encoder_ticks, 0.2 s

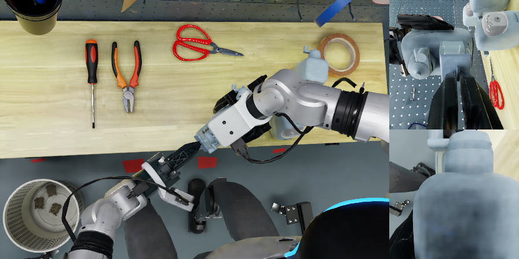R joints -98 -35 99 5 34 18 51, 230 8 153, -21 27 -94, 81 59 -1, 60. L joints 3 40 -19 2 83 -32 37, 191 65 144, 60 -80 -5, -3 4 -100, 4. Camera 148 202 876, 10 -18 -98, 0 -98 18
937,1652,3174,2106,2439,2247,2625,60,2082,2507,1830,2071,2989,1678,2471,4

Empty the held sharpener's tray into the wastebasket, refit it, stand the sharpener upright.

938,1650,3175,2099,2438,2252,2618,19,2114,2558,1842,2108,3003,1665,2579,0
